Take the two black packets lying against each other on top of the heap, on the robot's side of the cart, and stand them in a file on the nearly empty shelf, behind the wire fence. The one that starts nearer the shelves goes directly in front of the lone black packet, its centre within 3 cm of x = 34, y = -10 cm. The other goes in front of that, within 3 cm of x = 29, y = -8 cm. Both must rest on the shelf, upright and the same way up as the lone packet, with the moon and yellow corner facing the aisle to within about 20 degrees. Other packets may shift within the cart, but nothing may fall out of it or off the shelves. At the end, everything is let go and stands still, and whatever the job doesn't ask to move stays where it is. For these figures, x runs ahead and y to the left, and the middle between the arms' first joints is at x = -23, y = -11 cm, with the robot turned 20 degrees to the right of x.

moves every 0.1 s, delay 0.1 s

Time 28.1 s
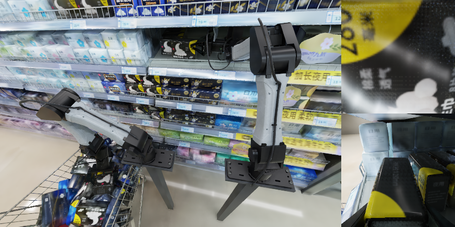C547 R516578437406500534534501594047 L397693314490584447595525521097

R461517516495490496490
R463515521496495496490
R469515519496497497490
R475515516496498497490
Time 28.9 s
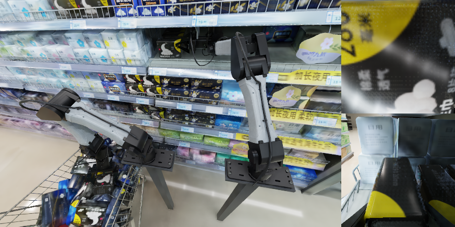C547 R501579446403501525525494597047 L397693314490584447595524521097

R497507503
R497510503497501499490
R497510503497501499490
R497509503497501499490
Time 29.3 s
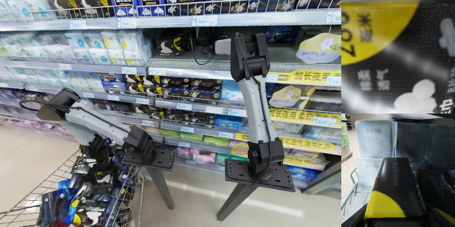C547 R501577447403500525525492596047 L397693314490584447595524521097

R497509502497500499490
R497506501497500499490
R498503500
hold
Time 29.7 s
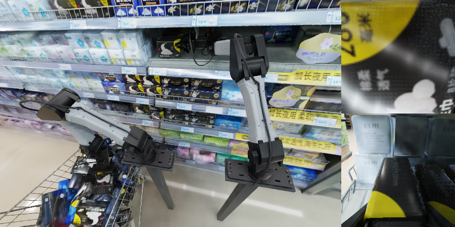C547 R500580448403502526526495597047 L397693314490584447595524521097

hold
hold
R500498499
hold
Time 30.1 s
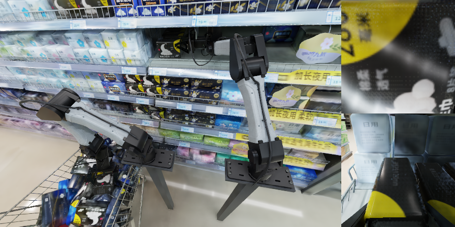C547 R500580448403502526526495597047 L397693314490584447595524521097

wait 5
R500498500500500500514 L499500500500500500460
R500499500500500500510 L499500500500500500460
R500498499500500500508 L500500500500500500460
L500500500499500500460
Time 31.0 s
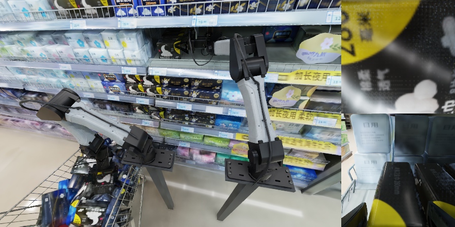C547 R500580448403502526526495597057 L397693314490584447595524521090

L500500500500500500460
hold
L512485504499499497490
L525471510499497494490
R511494493501498500500 L528460521501500491490
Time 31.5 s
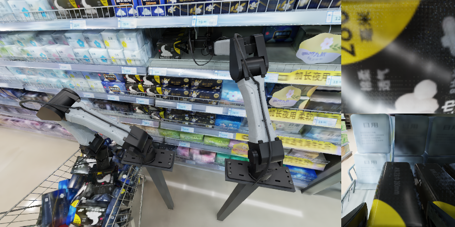C547 R500580448403502526526495597057 L398693314491584447595524522090

R521488486502496500500 L526452530503503490490
R530484485504497501500 L525452540507516485490
R537479484507498501500 L529454545510527480490
R538476484506505502500 L535455549511535477490
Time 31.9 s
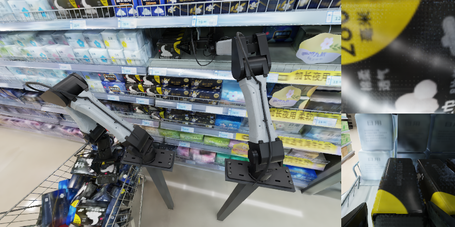C547 R504580446403502525524496597057 L405681324493587452598515514090

R534477482502511503500 L536457551511540477490
R525481470500515504500 L534456553512541481490
R521481464499519505500 L533454553513541484490
R522483455501521504518 L535452551514540487490
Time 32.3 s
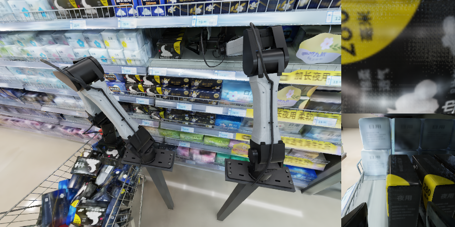C547 R514579436407502536536499593057 L413667344490595469596500471090

R526483452503523504518 L537451551514539488490
R529484450504524503510 L546450547515540488490
R530485450504525503500 L553449544516540488490
R530487449503524505500 L558448540518540488490
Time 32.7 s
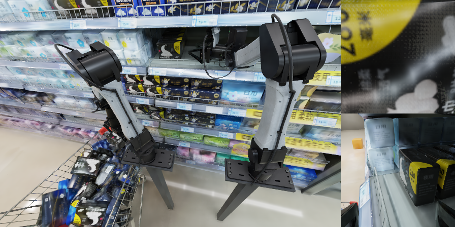C547 R520578418416502554554501584074 L422652362487599490576504436090

R529488448502523506500 L562448536518540488490
R524489446501519510500 L566449532520540489490
R519489445499516513500 L568449530521540490490
R515492444498513516500 L568447528524539491490
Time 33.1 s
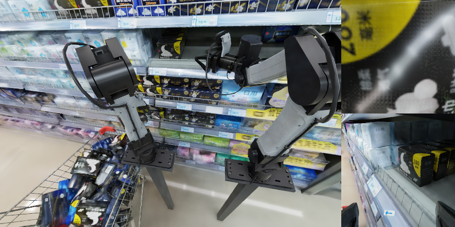C547 R526577400426499567567504574074 L437638374493599513550514415090

R513494443496511519500 L568447526525539492490
R510501445494509518500 L569446524528539493490
R510506449492509518500 L569444524530539493490
R508501464495507513500 L569442523532538493490
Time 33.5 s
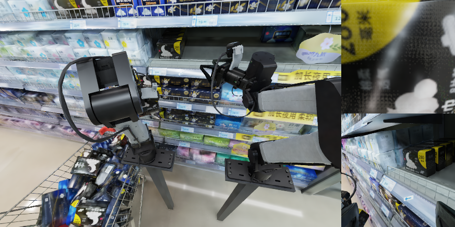C547 R529576378434490574572517567074 L459622384509591540512538408090

R505499478496505508500 L569441522534538493490
R504503493496504505500 L570437523538537493490
R504510499494503503500 L570432526542537492490
R504513501494502503500 L570429526546536491490
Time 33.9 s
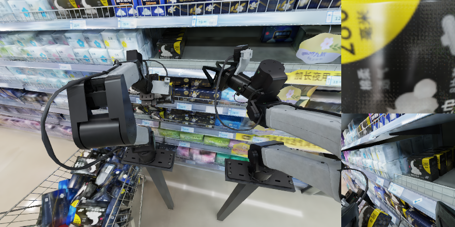C547 R529572373436485575573520566074 L476611387529580553487558420090

R503512501494502502500 L570427526548536490490
R503510500495502502500 L569426523550534490490
R503510500496502502500 L568422520552533489490
R502507499497501502500 L556427514547527490490
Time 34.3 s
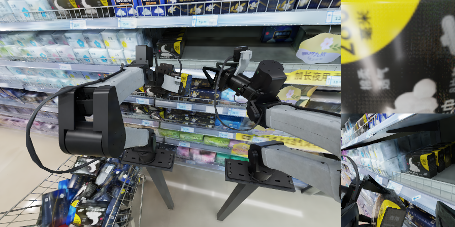C547 R530574373437488577574523564074 L498598393556554563469584456090

R501504499 L545433510541522490490
L528445506531515492490
L518456503523510494490
L511463501518507495490
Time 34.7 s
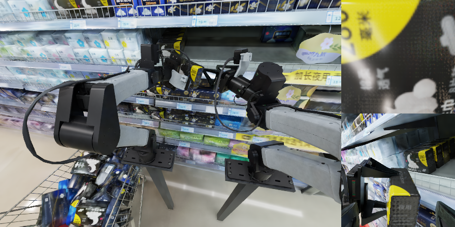C547 R530576373438488577574525563074 L507590396567538564469592478090

L509468500515506496490
L509471499514505496490
L508472499513505496490
L507475499512504497490
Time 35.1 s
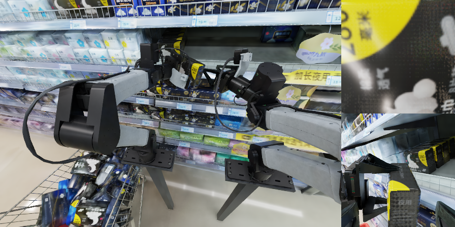C547 R530576373438488577574525563074 L508587396570533564470594485090

L504479499510503497490
L502483499507501498490
L501489499505500499490
L500495500
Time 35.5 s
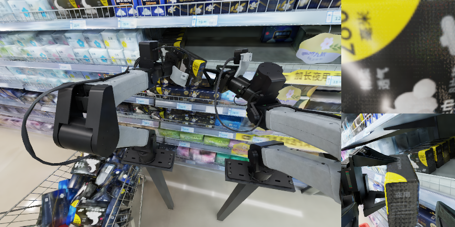C547 R530576373438488577574525563074 L510581396572526564472596494090

hold
L499502501
L499502501
L499502501
L499502501
L498502501
L498502501
L499502501
L499502501
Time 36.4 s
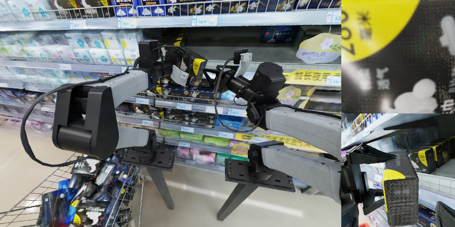C547 R530576373438488577574525563074 L510581396572525564472596495089

L499502501
hold
hold
R497500505
R494500511
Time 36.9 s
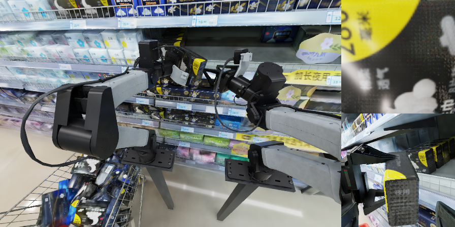C547 R530575373438488577573525563074 L510581396572525565471596495089

R489501520
R487499529
R485489532503502500500
R485478532507503501500
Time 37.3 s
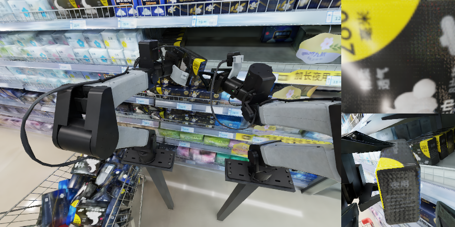C547 R526581378436494576572529563074 L510581396572525565471596495089

R489473525510503501500
R493477521508503501500
R497482514507503500500
R498484510506503500500
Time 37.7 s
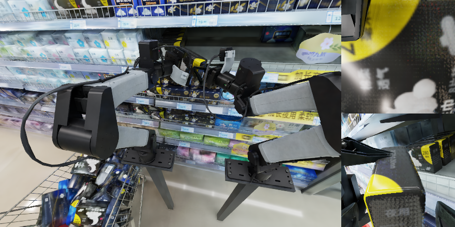C547 R522579384436491577572528563074 L510581396572525565471596495089

R499486508505502499500
R500488508504502499500
R500489508503502499500
R500489508503502499500
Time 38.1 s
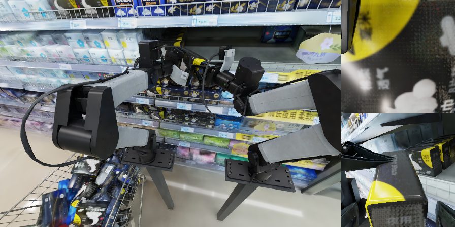C547 R521577384437489577573527563074 L510581396572525565471596495089

R500492506
R500499504
R500503502
R499503501
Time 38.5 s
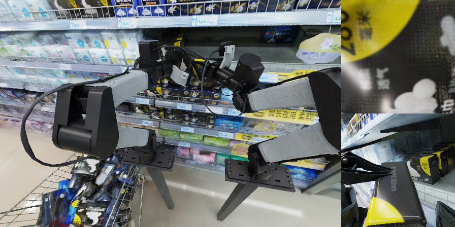C547 R522575386438487577574524563074 L510581396572525565471596494089

hold
hold
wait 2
R500501500499500500460
R500501500499500500460
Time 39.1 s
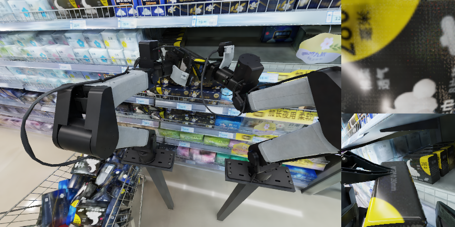C547 R521575386438487578574524563055 L510581396572526565471596494089

R500501500499500500460
R503501501499501501460 L500498500
R502501501499501501460 L500498500
R502501501499500501460 L500498499
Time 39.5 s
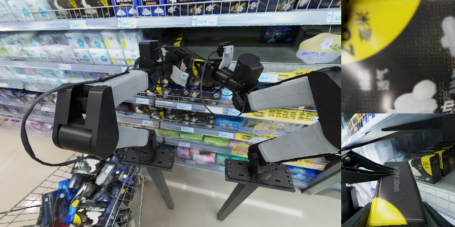C547 R521575386437487577574523564046 L509582396572526565471596493089

R502501501 L501498499500501500514
L500498499501501500510
L501498499501501500509
L501498499
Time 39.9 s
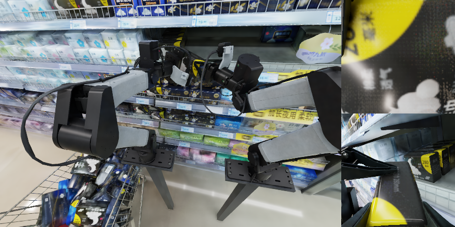C547 R521575386437488577573524563046 L509582396572526565471596493097

L501498499
hold
L489497483498502500500
R499498499 L478496467496503500500
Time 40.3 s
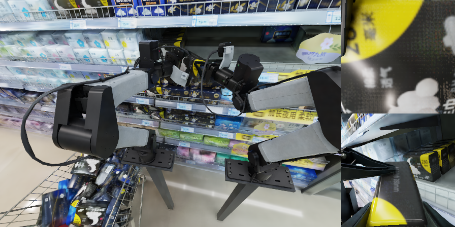C547 R521576386438488577573525563046 L509582396572526564471596493097

R503494505505503500490 L471491468498501500500
R507492512508506499490 L474491475501501500500
R514484524515511500490 L487504486497502500500
R519471531522515500490 L496509492495502500500
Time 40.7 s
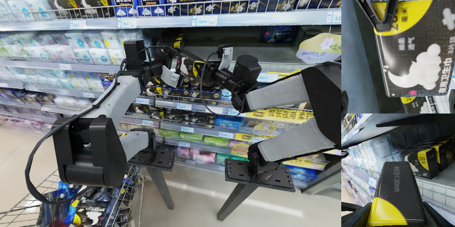C547 R522578389439490579575526561046 L500575389571522567472596498097

R520462530525516500490 L501509494495502500500
R519456524526515500490 L500508496496501500500
R516459515524513500490 L500507497497501500500
R518463514521514500490 L500506497497500500500
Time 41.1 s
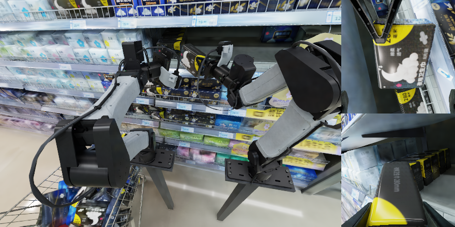C547 R524576397445480581579519558046 L500576388572523565472596497097

R521468514518516500490 L500506498497500500500
R519474511515513500490 L499505499
R511480504511508500490 L499504500
R506484500509505499490 L500503500
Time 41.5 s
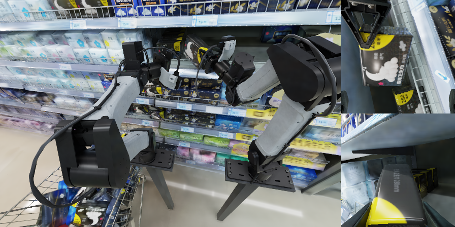C547 R528571402454470584585513551046 L500577387573524564472596495097

R504485498507504499490 L500502500
R503486498507503499490
R503487498506503500490
R502487498506502500490
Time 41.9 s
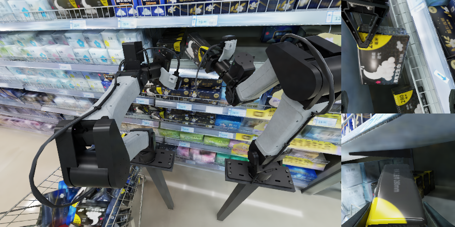C547 R529570403456469584586511549046 L500577387573525564472596495097

R502489498505502500490
R501492498504501500490
R500496499
R499498499
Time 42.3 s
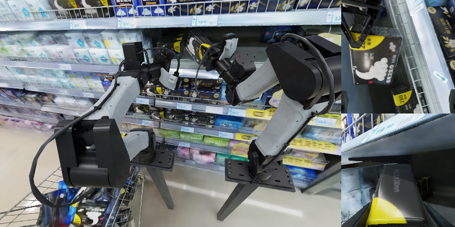C547 R530567402458465584587509548046 L500578387573525564472596494097

hold
hold
hold
R504502511498502501490
R507502522496503503490
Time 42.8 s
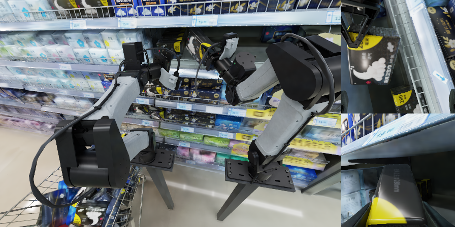C547 R530566402458464583587509548046 L500578387573525564472596494097

R507503531496501502490
R508508536496498501490
R509516537495494499490
R507520536496489497490
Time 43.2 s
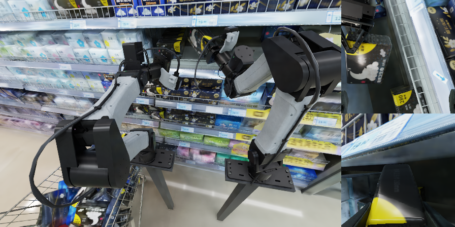C547 R534564413462461584589508544046 L500578387573525564472596494097

R504529530491482494490
R506544534481479493490
R511555534471477493490
R515559537463477495490
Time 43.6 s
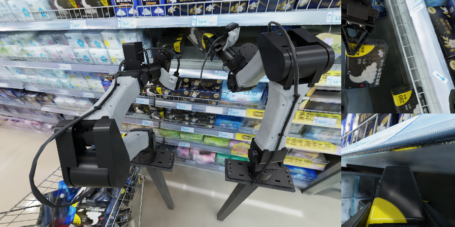C547 R533561413440457567579481558046 L500578387573525564472596494097

R500500500500500500490
R500500500500500500490
R503498504495506507490
R503499503495506507490
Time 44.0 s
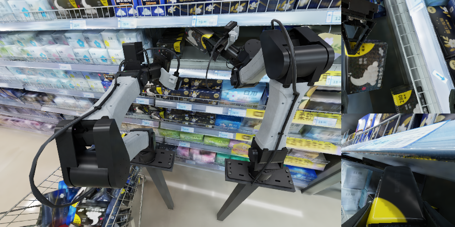C547 R531561413433459562574473562046 L500578387573525564472596494097

R504499503495505506490
R505499502495504506490
R506499502495504505490
R506500502495503505490
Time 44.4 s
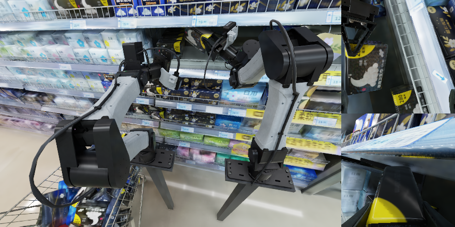C547 R531561413435458563575474561046 L500578387572525564472596494097

R506500502495503505490
R505500501495503505490
R505499501496502504490
R504500501497501503490
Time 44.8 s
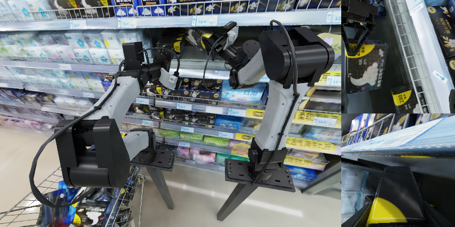C547 R532561413438458566577478559046 L500578387572525564472596494097

R502500501
hold
hold
R501510505498505498490
R501519510497509495490
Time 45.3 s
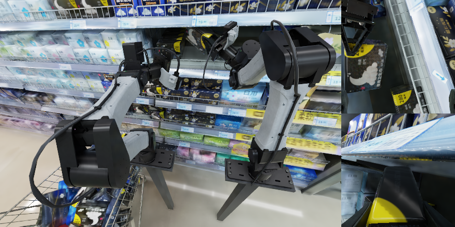C547 R532561413438458566578480559046 L500578387572525564472596494097

R501525513499514492490
R500530515500517488490
R498533516499518487490
R495535515498518486490
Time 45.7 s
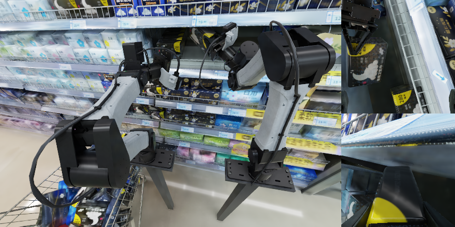C547 R534562416450458575586478545046 L500578387572525564472596494097

R493537514497516487490
R493539514496514488490
R492533516496508492490
R491528519495503496490
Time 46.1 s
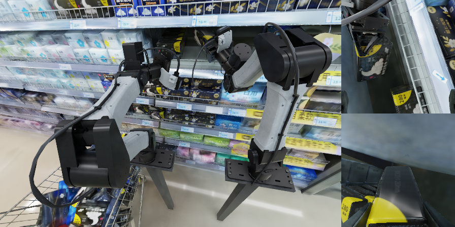C547 R535566419460460583592475532046 L500578387572525564472596494097

R490522513497498496490
R489512506501495495490
R487507501502494495490
R487507501502494495490
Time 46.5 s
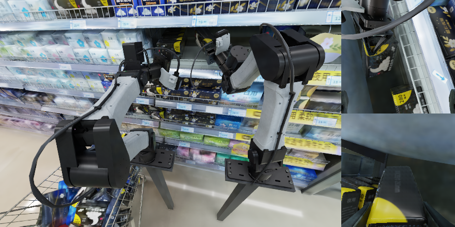C547 R536570422465463586593478529046 L500578387572525564472596494097

R487507501502494495490
R487507501503494494490
R487507501503494494490
R487507501503494494490
R487505500503494494490
R489500498504495495490
R492496496504496496490
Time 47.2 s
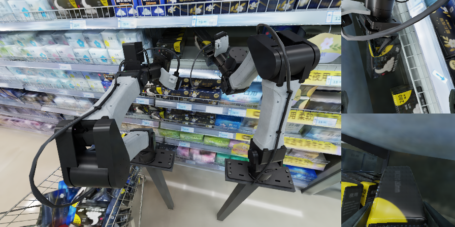C547 R534573423462465586592477531046 L500578387572525564472596494097

R494496497503498497490
R497499498
hold
hold
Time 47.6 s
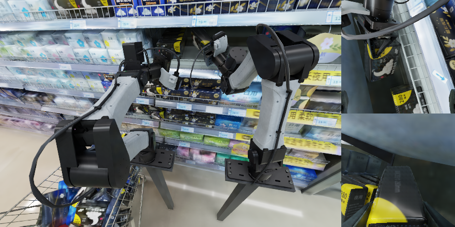C547 R533571423459463583591473532046 L500578387572525564472596494097

hold
hold
R498504502496494502490
R497508504492489504490
R499511507487484506490
